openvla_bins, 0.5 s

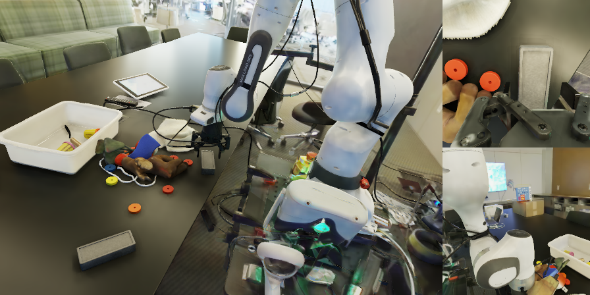R -50 34 1009, -14 84 52, 99 6 16, 76. Camera 604, 14 -84 -52

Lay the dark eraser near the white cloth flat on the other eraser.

127 138 134 128 128 128 233
